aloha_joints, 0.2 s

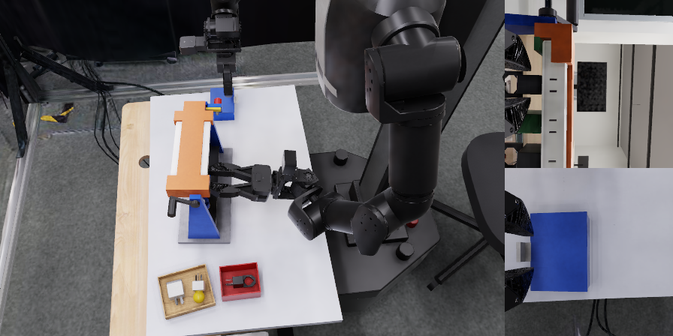R joints -22 -57 50 -102 -121 45 -62, 289 -270 87, 0 0 -100, -7 -100 0, 34. L joints 2 27 -57 -67 1 -54 54, 371 123 209, 98 -10 17, -10 -99 0, 29. Camera 312 724 1192, -5 -53 -85, -99 10 0
[0.034, 0.463, -0.990, -1.178, 0.026, -0.950, 0.941, 0.31, -0.389, -0.995, 0.877, -1.775, -2.108, 0.787, -1.079, 0.37]

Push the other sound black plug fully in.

[0.019, 0.458, -0.990, -1.174, 0.041, -0.943, 0.928, 0.29, -0.389, -0.995, 0.877, -1.775, -2.108, 0.787, -1.079, 0.38]
